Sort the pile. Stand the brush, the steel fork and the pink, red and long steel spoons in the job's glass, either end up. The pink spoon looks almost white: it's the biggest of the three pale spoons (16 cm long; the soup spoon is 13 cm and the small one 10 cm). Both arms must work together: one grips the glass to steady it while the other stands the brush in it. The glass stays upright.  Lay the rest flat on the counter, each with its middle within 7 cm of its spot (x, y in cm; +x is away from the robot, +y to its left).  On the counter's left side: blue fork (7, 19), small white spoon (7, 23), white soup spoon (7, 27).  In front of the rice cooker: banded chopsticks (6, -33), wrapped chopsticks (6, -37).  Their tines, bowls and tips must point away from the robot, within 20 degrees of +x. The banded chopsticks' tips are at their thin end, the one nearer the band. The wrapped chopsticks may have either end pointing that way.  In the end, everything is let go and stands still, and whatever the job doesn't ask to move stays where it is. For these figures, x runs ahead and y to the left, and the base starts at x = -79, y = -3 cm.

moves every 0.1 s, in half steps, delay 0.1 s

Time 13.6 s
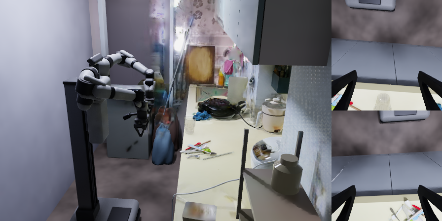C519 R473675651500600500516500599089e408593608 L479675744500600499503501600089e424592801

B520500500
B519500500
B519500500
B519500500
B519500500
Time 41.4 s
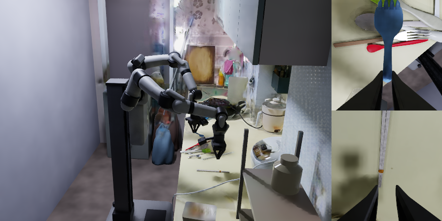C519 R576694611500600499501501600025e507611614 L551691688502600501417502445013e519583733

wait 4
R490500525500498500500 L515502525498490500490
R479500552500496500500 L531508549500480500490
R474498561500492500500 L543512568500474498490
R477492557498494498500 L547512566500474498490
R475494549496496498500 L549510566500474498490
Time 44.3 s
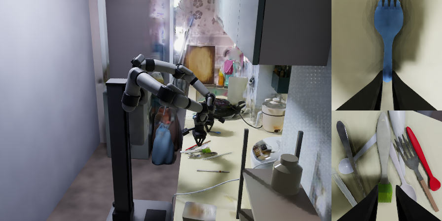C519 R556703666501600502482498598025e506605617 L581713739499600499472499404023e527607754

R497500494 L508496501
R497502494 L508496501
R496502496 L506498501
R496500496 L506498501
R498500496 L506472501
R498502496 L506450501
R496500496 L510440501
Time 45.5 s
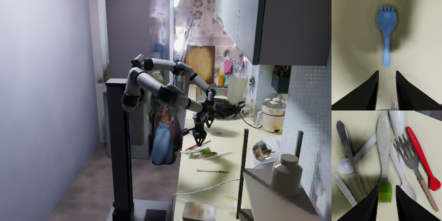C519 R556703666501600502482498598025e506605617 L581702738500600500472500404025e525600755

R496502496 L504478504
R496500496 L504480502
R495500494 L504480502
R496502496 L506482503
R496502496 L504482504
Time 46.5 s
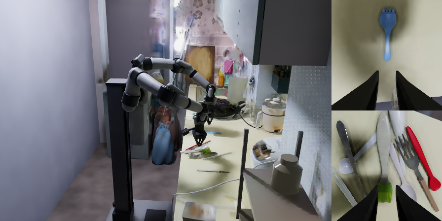C519 R556703666501600502482498598025e506605617 L582697739500600500472500404025e524597755

R496502496 L504494502
R496502496 L504494502
R496500496 L504494502
R498500496 L504494504
R496502496 L504494502
R496502496 L502496502
R496500496 L502496502
R498500496 L504496502
R496502496 L504496502
R495502494 L502496502
R497500494 L502496502
R496500496 L502496502
R496500496 L502496502
R496500496 L502496502
R496500496 L502496502
R496502496 L502496502
R498502496 L502496502
L502496502
L502496502
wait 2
R498502496
R496506496
R496510496
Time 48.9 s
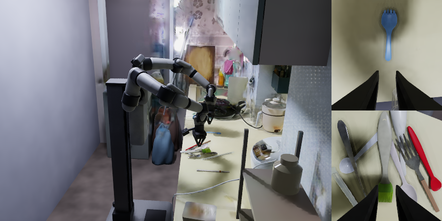C519 R556703665502600501482499598025e506606617 L582696739500600501472501404025e524597755

R496514498
R496514500
R496512498
R496512496
R496510500
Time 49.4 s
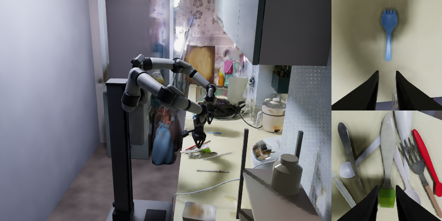C519 R555706664502600500482501598025e506607617 L582696739500600501472501404025e524597755

R496510502
R498510502
R500512502
R500514502
R498514504
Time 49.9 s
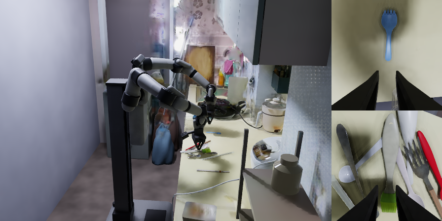C519 R555709663502600499482501598025e506609617 L582696739500600501472501404025e524597755

R496512504
R498512504
R498512504
R498510504
R499506506
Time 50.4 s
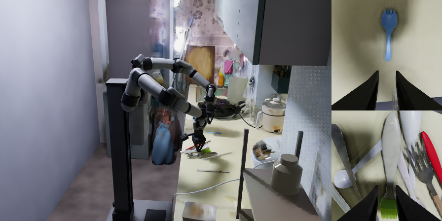C519 R555711664502600500482501598025e507610617 L582696739500600501472501404025e524597755

R498506504
R500508504
R498508504
R498508504
R499506506
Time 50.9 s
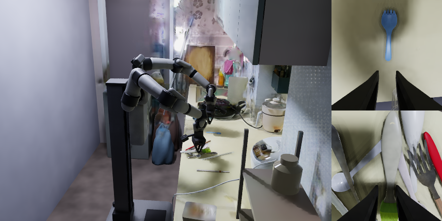C519 R555713664502600500482501598025e507611617 L582696739500600501472501404025e524597755

R498506504
R498508504
R498508504
R498508504
R500500500500500500500
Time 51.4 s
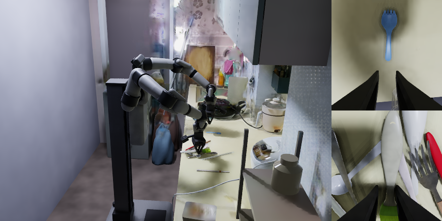C519 R555714664502600500482501598025e507612617 L582696739500600501472501404025e524597755

hold
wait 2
R500500500500500500475
R500500500500500500475
R498500504502500500487
R496500504502500502490
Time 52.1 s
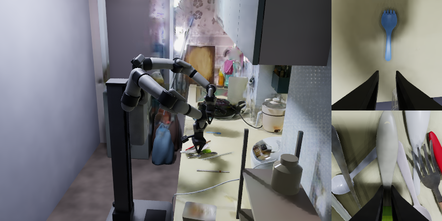C519 R556714663502600499482501598010e507612617 L582696739500600501472501404025e524597755

R498500502502500502490
R496500504502500502490
R498490504
R498480504
R498444502
R498408502
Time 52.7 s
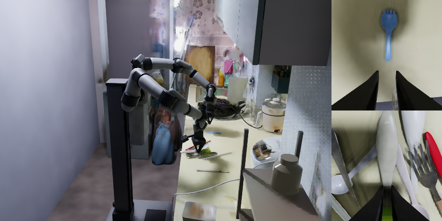C519 R554711665500600501482499598010e506609617 L582696739500600501472501404025e524597755

R506390495
R507390493
R506432497
R508468499
R498494500
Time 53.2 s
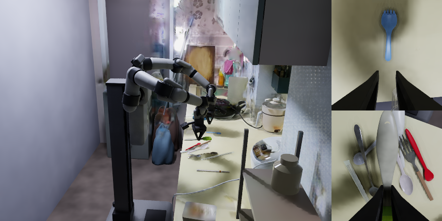C519 R556692664502600500482500598010e502598616 L582696739500600501472501404025e523596756

R498496498
R498496498
R498496498
R498496500
R498496500
R498498498
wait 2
R498496502
R498496502
hold
R497486528503494486490 L490482505495508488506
R497474555505490473490 L481466510492518479506
R499476548504492480490 L482466518494514482500
R506472542506492477490 L486466521492512483506
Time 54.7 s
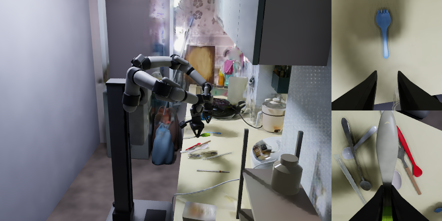C519 R554689672512599503476500597010e500597615 L579692740510599497464501407030e518590761

R507468552507490471490 L477464514488518479506
R495474551506490479490 L475472511490514485500
R501474548508492479490 L484470518490512483506
R505470554509492473490 L479468514488518479505
R497472551508492479490 L475476512489514487500
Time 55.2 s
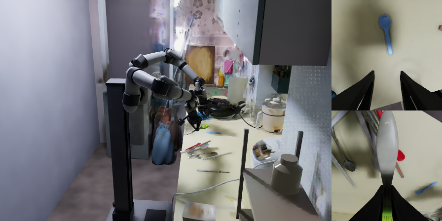C519 R555684683531595509470500595010e498595614 L576686742525596488452502412039e508583770

R499472550508490479490 L481476516488512485506e449492549
R505468556509490473490 L475478511486518481506e441498556
R497472551508492479490 L473484511487514487500
R497474551508492479490 L475490516487514489506
R504470558509490473490 L475486510484518483506
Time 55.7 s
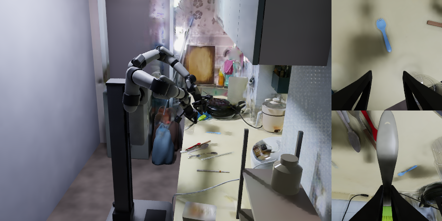C519 R554677697549585520462500593010e498595615 L571680746537589474439502421047e493581781

R496472559510490479490 L473490509485514487500e448510541
R496474557510490481490 L475494514485514487506e450518543
R498472562512490477490 L473496511483518486506
R494476557510490481490 L469504513485514491500
R492476557512490481490e518496520 L469506513485514491506
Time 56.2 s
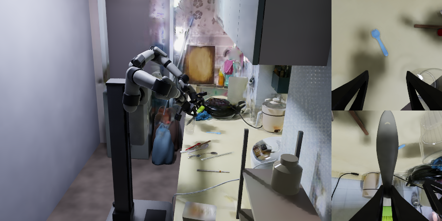C519 R554669712562571532454500589010e501597617 L566678749544579458429502429055e481583789

R496472563514490477490e521498526 L471500507481518488506
R496472559512488481490 L467506511483514492500e463522528
R496468561512488479490 L467508513483514492506e466524527
R496464567516488476490 L465504513479518490506
R493476555512490483490 L467510513483514496500
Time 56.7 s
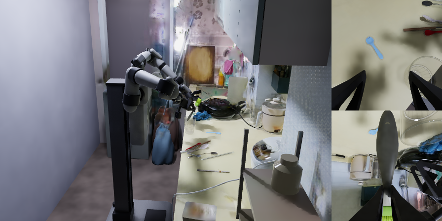C519 R553662726571553546446500584010e506598622 L561676749545565439419502442066e474587794

R493478555514490483490 L470508517485516493507
R498472560518490476490e530510535 L467504515479522490506
R495480549512492483490e523504532 L469510517485514495500
R494482543512490483490 L466514517484514498506
R500472546520488474490 L461504514477522492506
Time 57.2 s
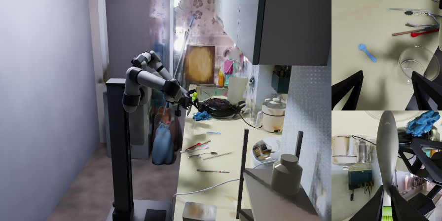C519 R552657738574535557439500579010e512602628 L555676752541550424411501454074e475591796

R501486530515492485490 L458514522473524493509
R495498513506498497490 L462514518471524493506
R500496502 L463530516471524495508e550556515
R500496502 L463542508471526495505e557570513
L465556509478518500506
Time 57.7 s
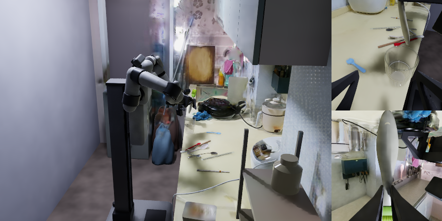C519 R552655742575527561437500577010e513605630 L549678757528524407404503472086e483600798

L470560505488512505500
L487538495490510501500
L494524497492510499500
L488524499494508501500
L490520499494506501500
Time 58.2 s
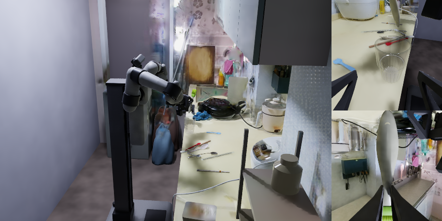C519 R551655742575526561437499577010e513605630 L545688758520517404402501479089e491612798

L492516499496504500500
L492514499496504500500
L492512499496506500500
Re498488504 L492512499498506500500
Re498488504 L492512499498504502500
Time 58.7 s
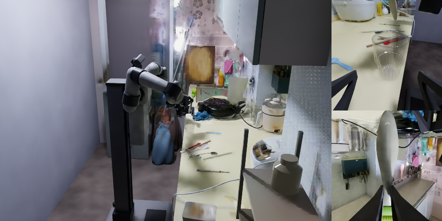C519 R551655742575526561437499578010e514605630 L545691758518514403402500482089e493617798

L494508499
R502494500 L494504499
R500494500 L496502498
R500496500 L496502500
R500496500 L496502498
R500496500 L494500499
R500496500 L494500499
R500496500 L494500499
R500496500 L494500499
L494500499
L496500498
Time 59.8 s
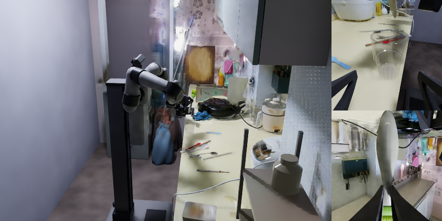C519 R551655742575526561437499577010e514604630 L544692758518513403402500482089e493618798

hold
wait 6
R500500500 L503502472
R500502500 L508506441
L511504445
R500504500 L515498444
